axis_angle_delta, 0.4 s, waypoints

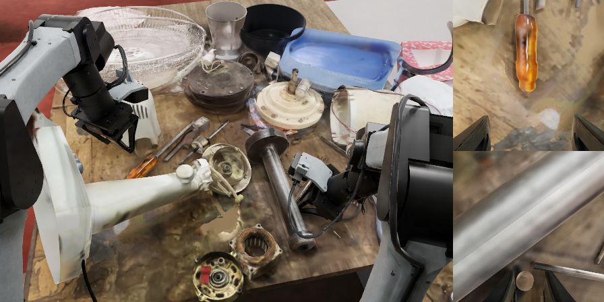R 347 -235 14, 26 53 -81, 90 -44 0, 22. L 432 140 130, 1 -16 -99, -55 -82 12, 60. Camera -99 -53 681, 67 -3 -74, -4 -100 0

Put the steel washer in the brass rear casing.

right position: -0.3 0.1 -0.6; rotation: -0.06 0.63 -0.77 1.6; gripper: 0.0
left position: 0.0 0.0 0.0; gripper: 6.0
